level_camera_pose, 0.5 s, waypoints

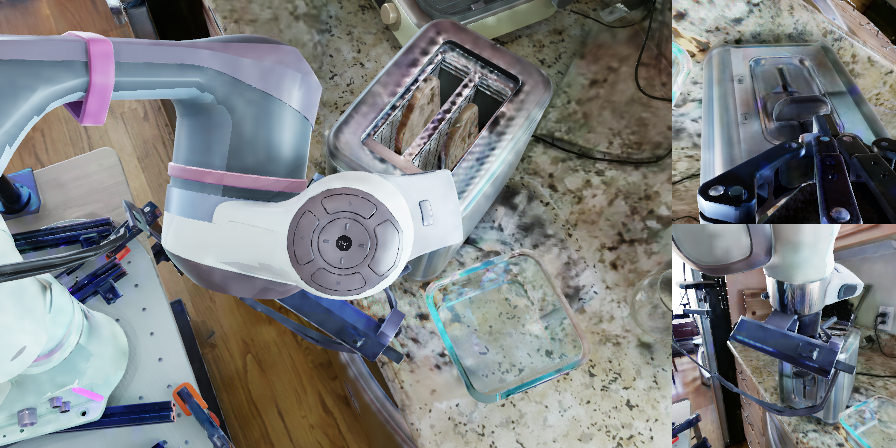R 30 666 326, 7 87 48, -83 -22 52, 0. Camera 846, 0 91 42, 100 0 0
R507666331507587548417478552000

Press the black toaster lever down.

R507683333507587550416479550000
